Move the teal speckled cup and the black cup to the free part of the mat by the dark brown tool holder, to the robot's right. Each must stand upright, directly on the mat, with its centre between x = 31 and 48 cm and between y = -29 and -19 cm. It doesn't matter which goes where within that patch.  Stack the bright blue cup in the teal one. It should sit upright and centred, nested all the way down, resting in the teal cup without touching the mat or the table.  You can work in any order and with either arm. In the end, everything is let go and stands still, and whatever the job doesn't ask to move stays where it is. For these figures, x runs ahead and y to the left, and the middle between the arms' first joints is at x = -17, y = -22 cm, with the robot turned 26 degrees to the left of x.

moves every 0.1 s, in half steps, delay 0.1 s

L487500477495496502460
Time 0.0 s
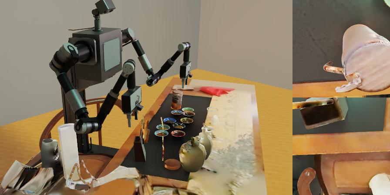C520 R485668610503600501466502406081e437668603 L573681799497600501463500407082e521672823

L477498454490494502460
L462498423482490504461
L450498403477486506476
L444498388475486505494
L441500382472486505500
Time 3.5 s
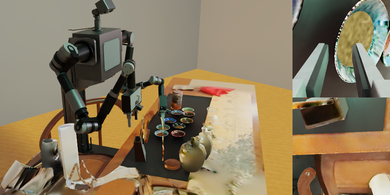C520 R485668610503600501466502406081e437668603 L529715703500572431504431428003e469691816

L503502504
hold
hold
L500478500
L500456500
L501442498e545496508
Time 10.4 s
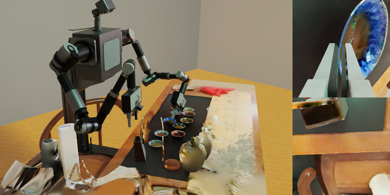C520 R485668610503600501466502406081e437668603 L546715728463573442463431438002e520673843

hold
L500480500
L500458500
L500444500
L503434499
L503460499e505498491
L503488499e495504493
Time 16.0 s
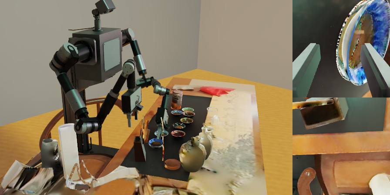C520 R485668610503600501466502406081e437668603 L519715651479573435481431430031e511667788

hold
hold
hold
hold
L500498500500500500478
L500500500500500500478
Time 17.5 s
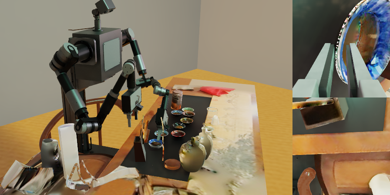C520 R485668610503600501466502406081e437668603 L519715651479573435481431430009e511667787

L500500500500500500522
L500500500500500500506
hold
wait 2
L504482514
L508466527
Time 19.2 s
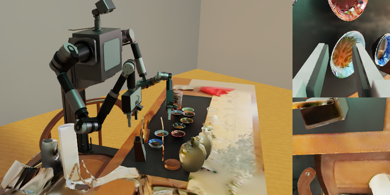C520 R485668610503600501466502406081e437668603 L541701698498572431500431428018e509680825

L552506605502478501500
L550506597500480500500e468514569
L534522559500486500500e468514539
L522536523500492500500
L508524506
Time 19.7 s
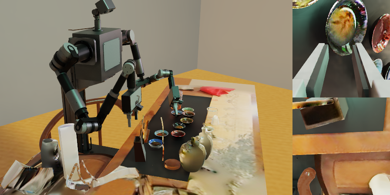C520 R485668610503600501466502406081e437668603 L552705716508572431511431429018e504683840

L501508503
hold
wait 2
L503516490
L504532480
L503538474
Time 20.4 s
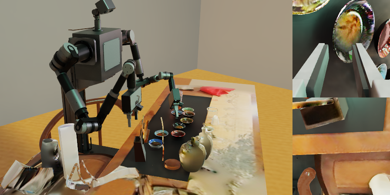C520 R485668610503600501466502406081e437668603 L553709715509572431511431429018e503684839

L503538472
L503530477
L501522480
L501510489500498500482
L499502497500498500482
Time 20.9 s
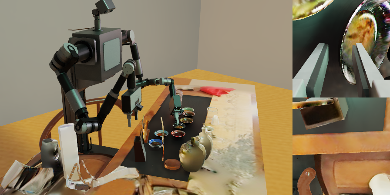C520 R485668610503600501466502406081e437668603 L553716710509572432511431429003e501685836

hold
hold
hold
hold
L500480500
L500458500
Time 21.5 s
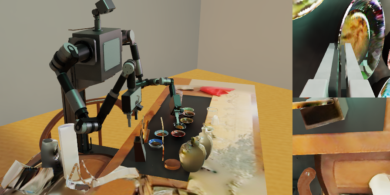C520 R485668610503600501466502406081e437668603 L553715710509573432512431428001e502685835

L501442498
L501432498
L503458499
L502486496
hold
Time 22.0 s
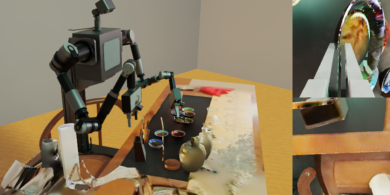C520 R485668610503600501466502406081e437668603 L554704710510573432512431428001e505683832

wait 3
L494500477500502500499
L490500451
L481496417500504496499
L474496395500506496499
L469494381500506496499
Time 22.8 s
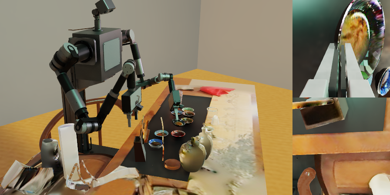C520 R485668610503600501466502406081e437668603 L549705694508573432509431428001e505681820

L470494375500506496499
L467494371500506496499
L469494372500506496499
L469494372498506495499
L471494373499506493499e512444406
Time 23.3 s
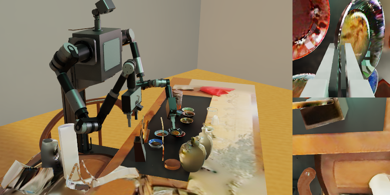C520 R485668610503600501466502406081e437668603 L542704661509572432502431428001e505674795

L470502382501506494499e515438413
L475508391501504494499
L482530436
L492548477
L499544497e508496502
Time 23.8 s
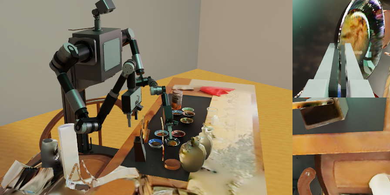C520 R485668610503600501466502406081e437668603 L537709640510572431498431428001e506663778

L500532500e512496504
L501518503502502501517
L502504501500500500517
L500498500500500500508
hold
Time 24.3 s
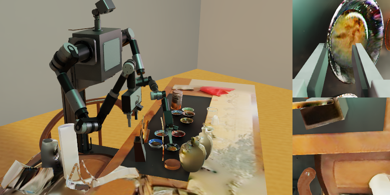C520 R485668610503600501466502406081e437668603 L537714640509572432498432427017e507663779

hold
hold
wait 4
L499488511
L497474523
L493460530498500499513
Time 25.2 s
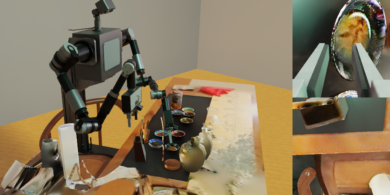C520 R485668610503600501466502406081e437668603 L537711642509573432498432427017e507664781

L489454533500500500513
L486444535
L482434538
L485444533
L486454526
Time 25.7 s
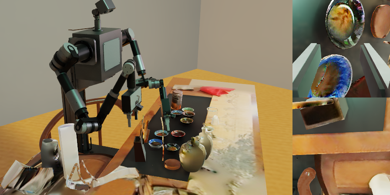C520 R485668610503600501466502406081e437668603 L533696651509573432498432427030e509667787

L492476514
L499494502
hold
hold
hold
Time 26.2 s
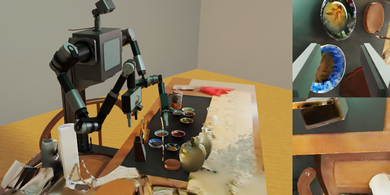C520 R485668610503600501466502406081e437668603 L531693653509572431498431427030e510668788

hold
hold
hold
hold
hold
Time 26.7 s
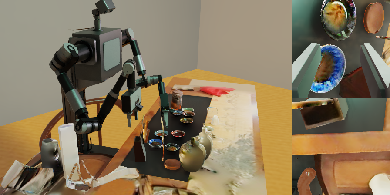C520 R485668610503600501466502406081e437668603 L531693653509572431498431427030e510668788

hold
hold
hold
hold
hold
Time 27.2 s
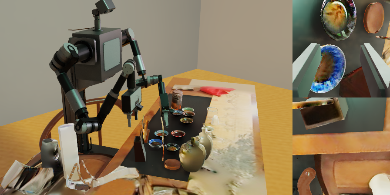C520 R485668610503600501466502406081e437668603 L531693653509572431498431427030e510668788

done
